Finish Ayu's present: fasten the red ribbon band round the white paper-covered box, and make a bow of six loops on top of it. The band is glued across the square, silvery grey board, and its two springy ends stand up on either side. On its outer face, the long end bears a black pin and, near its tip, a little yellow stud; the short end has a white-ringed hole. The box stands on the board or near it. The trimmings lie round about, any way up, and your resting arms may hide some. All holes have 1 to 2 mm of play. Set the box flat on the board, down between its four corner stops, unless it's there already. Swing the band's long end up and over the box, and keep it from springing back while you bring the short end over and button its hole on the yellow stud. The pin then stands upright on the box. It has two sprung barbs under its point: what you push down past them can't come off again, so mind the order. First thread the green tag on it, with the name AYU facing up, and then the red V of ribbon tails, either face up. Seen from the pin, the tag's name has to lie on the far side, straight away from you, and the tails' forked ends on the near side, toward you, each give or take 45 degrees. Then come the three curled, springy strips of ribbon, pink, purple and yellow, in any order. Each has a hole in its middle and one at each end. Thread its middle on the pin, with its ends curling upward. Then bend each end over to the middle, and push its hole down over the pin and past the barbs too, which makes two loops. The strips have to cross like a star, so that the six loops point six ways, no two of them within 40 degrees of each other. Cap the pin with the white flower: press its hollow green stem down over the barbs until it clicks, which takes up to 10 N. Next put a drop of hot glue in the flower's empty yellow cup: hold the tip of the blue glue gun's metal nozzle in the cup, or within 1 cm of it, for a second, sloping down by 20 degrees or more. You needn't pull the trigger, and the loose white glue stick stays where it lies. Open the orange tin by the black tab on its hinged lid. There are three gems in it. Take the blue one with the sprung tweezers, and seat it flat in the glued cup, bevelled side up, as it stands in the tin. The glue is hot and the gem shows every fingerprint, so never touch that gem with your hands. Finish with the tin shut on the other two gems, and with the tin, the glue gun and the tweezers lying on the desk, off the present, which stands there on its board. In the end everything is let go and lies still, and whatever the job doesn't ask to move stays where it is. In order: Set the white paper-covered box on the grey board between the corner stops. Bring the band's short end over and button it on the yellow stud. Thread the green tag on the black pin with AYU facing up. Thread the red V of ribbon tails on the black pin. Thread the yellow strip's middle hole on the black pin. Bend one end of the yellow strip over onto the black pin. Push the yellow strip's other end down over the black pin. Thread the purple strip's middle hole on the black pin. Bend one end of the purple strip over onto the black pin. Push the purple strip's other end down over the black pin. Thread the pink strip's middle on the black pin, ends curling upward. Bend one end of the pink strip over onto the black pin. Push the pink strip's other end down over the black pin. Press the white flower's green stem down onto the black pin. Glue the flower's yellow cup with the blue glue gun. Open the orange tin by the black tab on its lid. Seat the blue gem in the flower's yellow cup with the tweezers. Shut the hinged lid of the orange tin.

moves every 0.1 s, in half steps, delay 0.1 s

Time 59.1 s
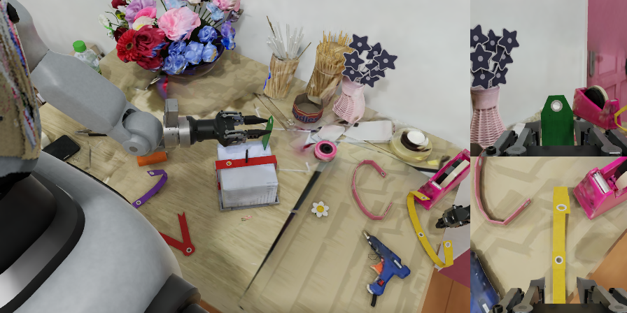C554 R613689335497597524599500513032e582572246 L518671392599508514514501401034e382596393

L492506493
L490506494
L488506495
L487506493
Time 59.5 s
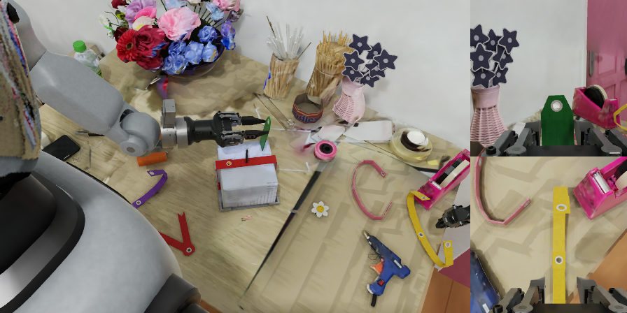C554 R613689335497597524599500513032e582572246 L517671392599508514514501401034e381596393

L489506493
L492506493
L492506493499502503500
L490506494
